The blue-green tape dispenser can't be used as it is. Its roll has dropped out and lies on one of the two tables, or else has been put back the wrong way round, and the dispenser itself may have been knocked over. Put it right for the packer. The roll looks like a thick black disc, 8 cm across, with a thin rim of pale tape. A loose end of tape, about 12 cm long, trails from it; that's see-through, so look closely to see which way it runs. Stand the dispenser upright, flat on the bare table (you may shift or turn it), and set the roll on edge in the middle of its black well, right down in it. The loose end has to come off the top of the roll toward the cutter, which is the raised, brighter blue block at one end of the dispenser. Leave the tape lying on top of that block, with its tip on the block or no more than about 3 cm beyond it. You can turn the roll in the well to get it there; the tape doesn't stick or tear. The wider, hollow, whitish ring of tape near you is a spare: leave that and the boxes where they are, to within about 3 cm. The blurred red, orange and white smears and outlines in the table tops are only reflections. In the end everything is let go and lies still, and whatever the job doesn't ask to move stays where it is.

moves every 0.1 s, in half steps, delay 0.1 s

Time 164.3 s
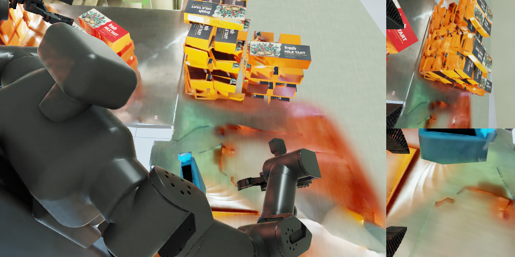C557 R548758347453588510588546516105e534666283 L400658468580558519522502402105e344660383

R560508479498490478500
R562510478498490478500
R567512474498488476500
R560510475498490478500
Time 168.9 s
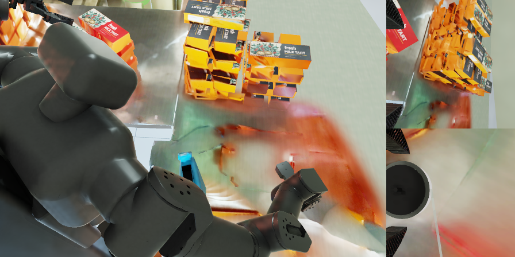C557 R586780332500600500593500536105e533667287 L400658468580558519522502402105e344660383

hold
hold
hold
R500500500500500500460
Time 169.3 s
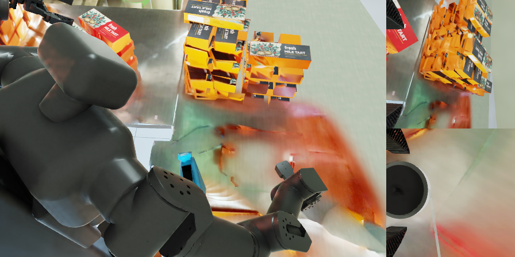C557 R586780333500600500593500536105e533667287 L400658468580558519522502402105e344660383

R500500500500500500460
R500500500500500500460
R500500500500500500460
R500500500500500500460
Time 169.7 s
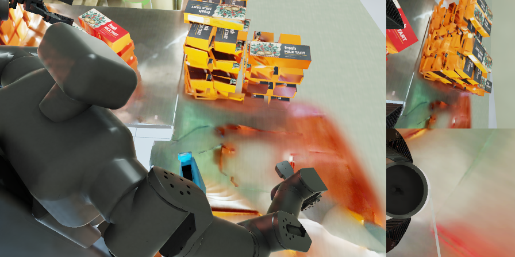C557 R586780333500600500593500536083e533667287 L400658468580558519522502402105e344660383

R500500500500500500460
R500500500500500500460
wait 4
R500496500503498497490
R501492502507498497490
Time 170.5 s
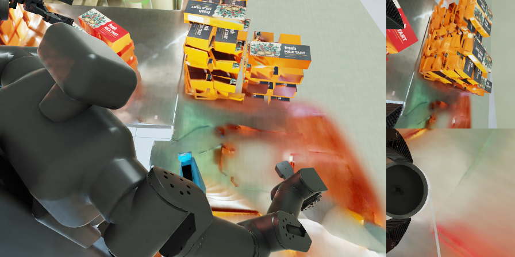C557 R586780333501600501593499537084e533667285 L400658468580558519522502402105e344660383

R500486500518494493490
R500482500524492491490
R497482497528490490490
R496480501532488489490
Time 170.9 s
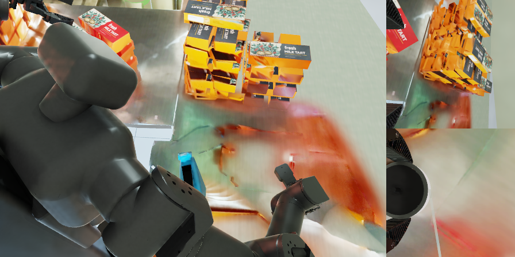C557 R586777334506599515591488540084e533666273 L400658468580558519522502402105e344660383

R496480495532488489490
R498482494532488489490
R496482495532488489490
R498482494532490489490
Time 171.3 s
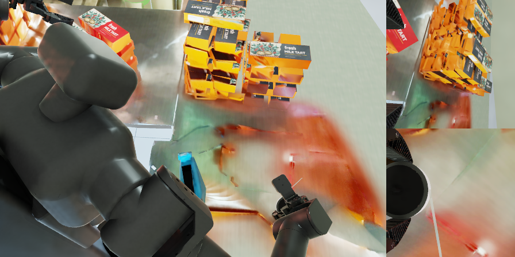C557 R586772335512591540585470543084e531664259 L400658468580558519522502402105e344660383

R499484493532490489490
R501484492532488489490
R498484491531490488490
R499482493530492489490
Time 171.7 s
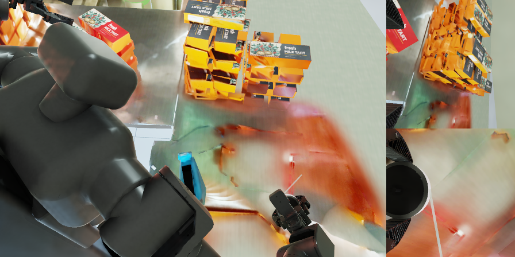C557 R586767336515577562578452540084e529663253 L400658468580558519522502402105e344660383

R474478500527490491490
R461472506524492491490
R444468510518494493490
R436468510513496497490
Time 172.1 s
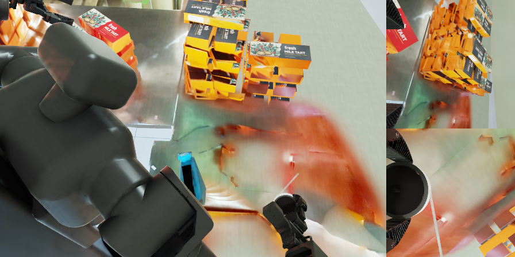C557 R581762337516562577572439534083e527663250 L400658468580558519522502402105e344660383

R434468514510494497490
R436470513509494498490
R434468514509496498490
R433466516509496498490e481486464
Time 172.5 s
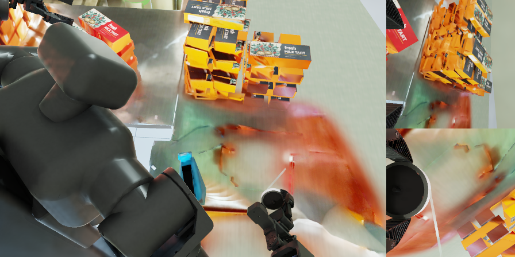C557 R568755340515556582569435532083e524659242 L400658468580558519522502402105e344660383

R454480509506496498490e484494477
R459478507507498499490
R449472510507498497490
R437468515510496497490
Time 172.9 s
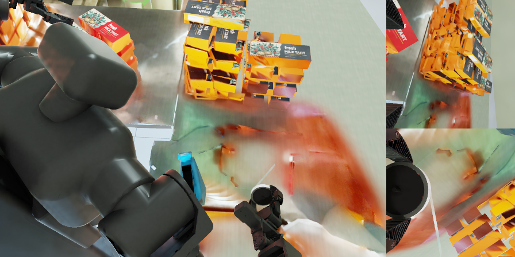C557 R558750342514551585567432530083e522657236 L400658468580558519522502402105e344660383

R455480511507496499490
R467484506504498499490
R469480507
R465480508504498499490
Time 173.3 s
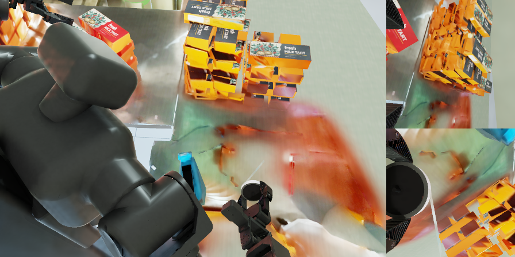C557 R549746345514547587566430527083e521655233 L400658468580558519522502402105e344660383

R472484507506498498490
R478488505
R484492503
R487492503503498500490
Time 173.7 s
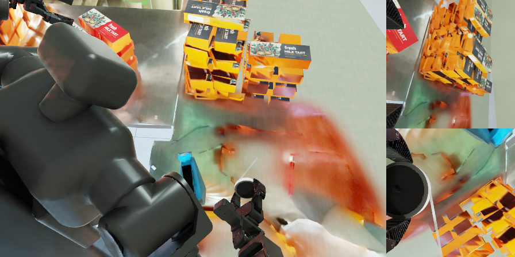C557 R544743346513545588565429526083e520653232 L400658468580558519522502402105e344660383

R488492504
R487492503503500497490
R487490503
R488494502
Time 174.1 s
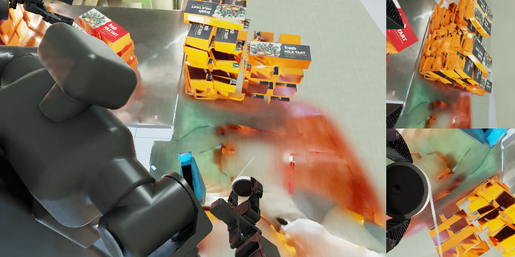C557 R542742347513543589565428525083e520653231 L400658468580558519522502402105e344660383

R494496502
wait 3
L503502500e501502502
L513508503497500497500e504504502
L529518507497500493500e510510502
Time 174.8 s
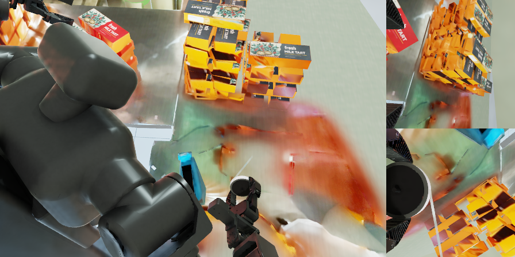C557 R540741347513543589564428525083e520653231 L400658468580557519522502402105e345660383

L543528509494500489500e515516506
L557536510492500486500e521520506
L573542511490500485500e526524510
L586548508488500482500e532528510
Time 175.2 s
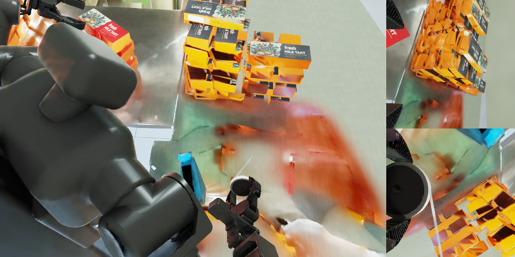C557 R541741347513543589564428525083e520653231 L410664470584552517522496403105e348663384

L602552502485502481500e536530512
L617558498482502481500e541532516
L632558491481502482500e547532516
L643560480478504482500e549534517
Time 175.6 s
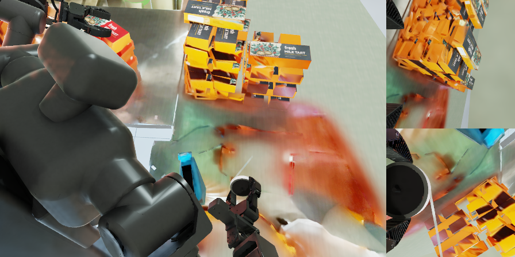C557 R541741347513543589564428525083e520653231 L432675471590542513521483404105e355669386

L654558465478506482500e555532517
L663558453476506486500e559532516
L670554437476508489500e565530520
L674548419475512492500e568526520
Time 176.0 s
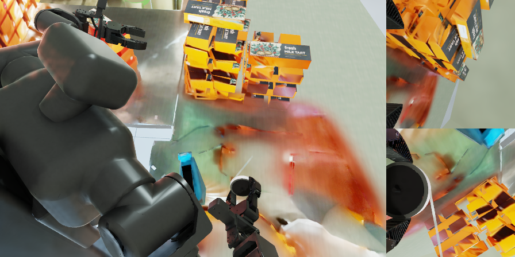C557 R541741347513543589564428525083e520653231 L467688463594533503516464408105e368676390

L674546400476514496500e569524522
L670542386477516500500e570520520
L662540366480518504500e572516519
L650536355483520508500e573512518
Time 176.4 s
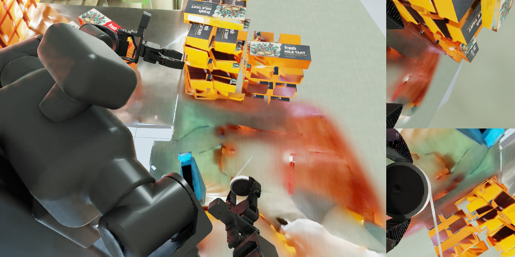C557 R541741347513543589564428525083e520653231 L498696444594532491509451413105e380680394

L635534342486522511500e573508518
L617530336489524514500e572504516
L598532331493526516500e569502516
L577532335498526517500e565498514
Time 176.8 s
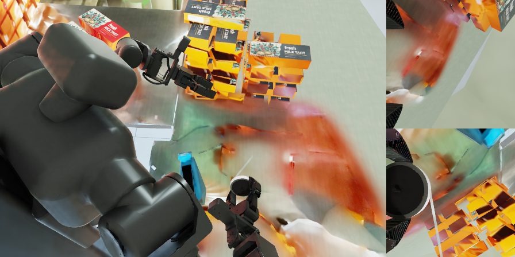C557 R541741347513543589564428525083e520653231 L523704413589539475502443418105e394682397

L555534339502524519500e561496512
L537536349505524519500e557494510
L521536360508524519500e554492510
L508538376511524520500e552490510
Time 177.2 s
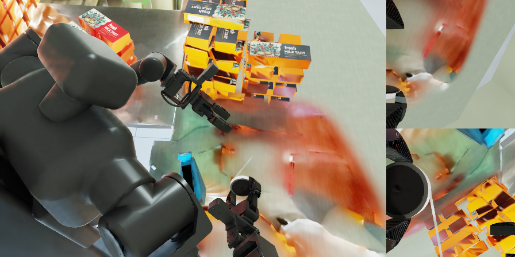C557 R541741347513543589564428525083e520653231 L534712382577551462496444417105e406681399

L497538392511522517500e546490509
L490536411513518516500e539490507
L485534424514516514500e533490506
L485528440513514510500e529492505
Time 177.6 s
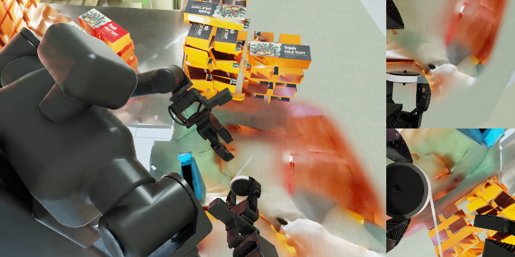C557 R541741347513543589564428525083e520653231 L533719361564564458491451413105e414679401

L485524456510512510500e521492504
L486518470508510507500e517494502
L495508484505506503500e510496502
L498504494e504498502
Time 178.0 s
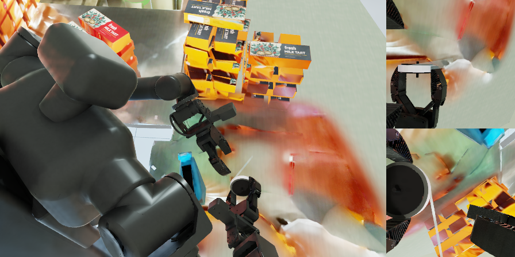C557 R541741347513543589564428525083e520653231 L530724353557570458487456411105e418678401

hold
hold
hold
hold
L505504496500500500473
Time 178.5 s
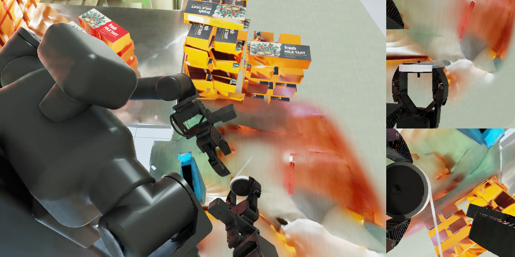C557 R541741347513543589564428525083e520653231 L530724353557571458487457411105e419678401

L508508494500500500473
L512512490499500498460
L516512487499500498471
L514514489500500500484
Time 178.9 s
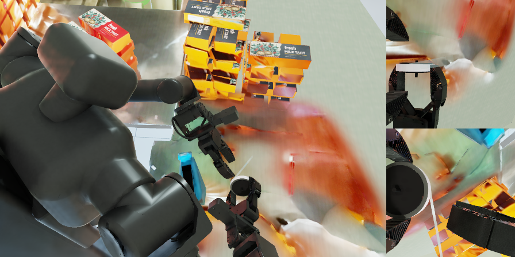C557 R541741347513543589564428525083e520653231 L532726351557570457487457411071e420678401

L509508492500500500494
L508508494500500500494e510492510
L511510494500500500495e512490511
L509514498
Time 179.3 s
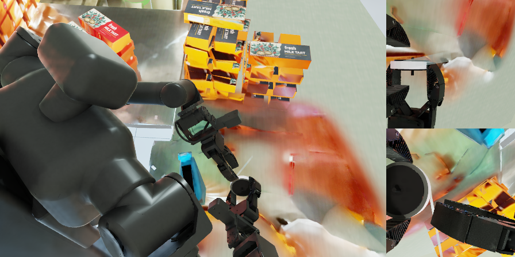C557 R541741347513543589564428525083e520653231 L534727349557570457487456411059e422677400

L509512495
L509508492
L508506494
L506506495
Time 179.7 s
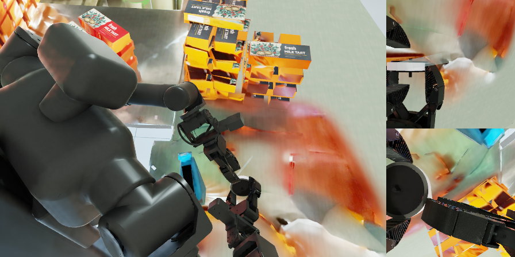C557 R541741347513543589564428525083e520653231 L536730348557570457487457411057e424677400

L506506495e508492509
L505506496e507490512
L504508502
L503508500
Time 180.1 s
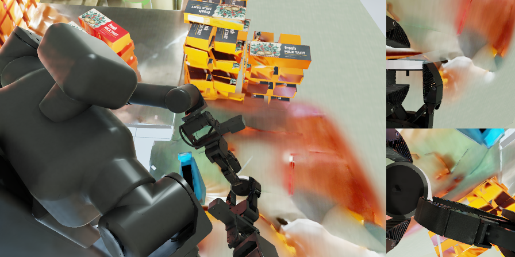C557 R541741347513543589564428525083e520653231 L537731347557570457487456411057e426676401

L504506499
L505504496
L506504498
L505504496e508492509
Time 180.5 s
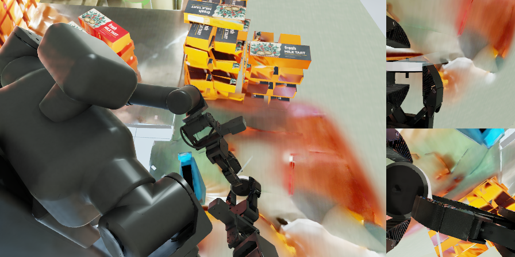C557 R541741347513543589564428525083e520653231 L537732346557570457487457411057e427676401

L503504497e506490511
L500506503
L501506502
L504506502
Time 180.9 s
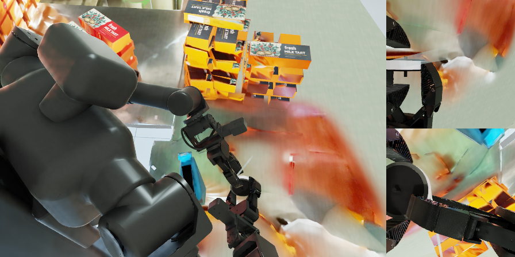C557 R541741347513543589564428525083e520653231 L538733346557570457487457411057e428675401

L504504499
L503502497
L503502497500500500460
L502500499500500500460e503494507
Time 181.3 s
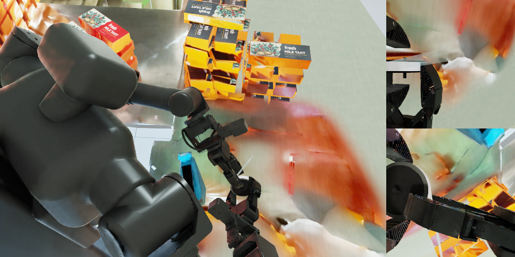C557 R541741347513543589564428525083e520653231 L539733345557570457487456411047e428674401

L500500500502500499460e502494509
L499502506502500499471
L500500500500500500481
L500500500500500500481
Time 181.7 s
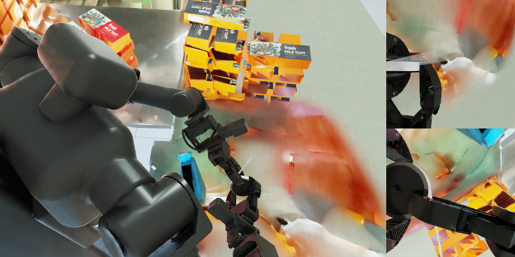C557 R540741347513543589564428525083e520653231 L539733346557570458487457411020e429674402

L500500500500500500481
hold
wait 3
R500500500500498500523
R500500500500498500523
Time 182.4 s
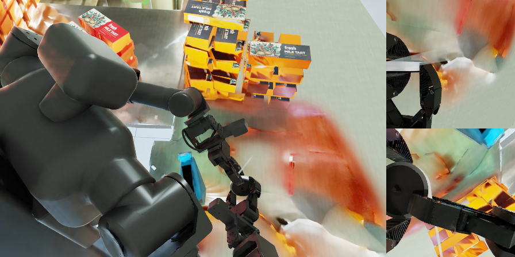C557 R540741347513543589564428525084e520653231 L539733345557570458487457411020e429674402

R500500500500500500520
R500500500500500500511
hold
hold
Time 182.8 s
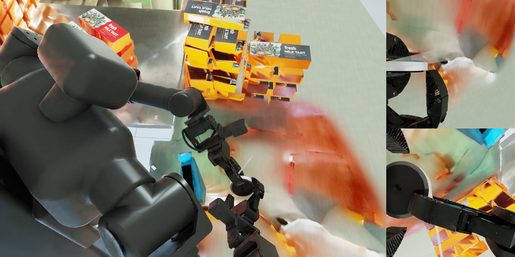C557 R541741347513543589564428525106e520653231 L539733345557570458487457411020e429674402

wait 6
L498502510498498501490
L494504518500496503490
L486506524498492507490
L482506522496490508490
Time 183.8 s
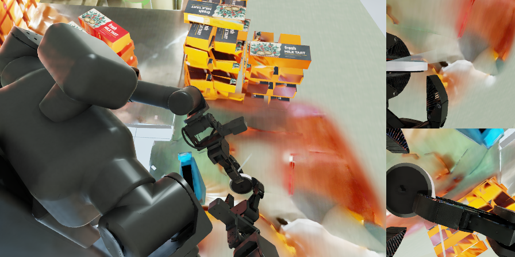C557 R541741347513543589564428525106e520653231 L538734349557571459491456411020e427674403

L481504521496490508490
L488502510497494505490
L485502507495490507490
L478504508493486513490e485502504
